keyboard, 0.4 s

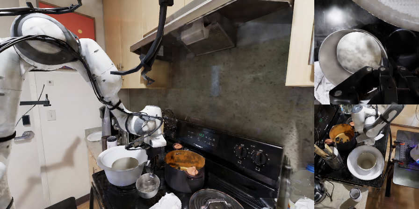R -25 431 588, -2 100 -7, 35 7 93, 4. Camera 518, 0 12 99, 100 0 0

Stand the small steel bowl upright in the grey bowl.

> r4 x3
